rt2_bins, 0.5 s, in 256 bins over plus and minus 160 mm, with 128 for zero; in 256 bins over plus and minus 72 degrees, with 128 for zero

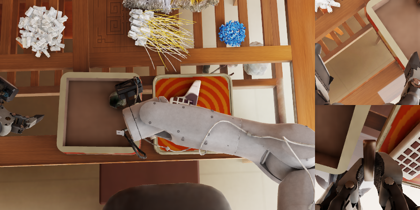R 365 25 75, 10 4 -99, 36 -93 0, 14. L 413 345 155, 58 -41 -70, -58 -82 0, 107. Camera 188 2 1223, 20 0 -98, -2 -100 0

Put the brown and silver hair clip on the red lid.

0 127 24 128 128 128 128 255 128 128 128 128 128 128 28
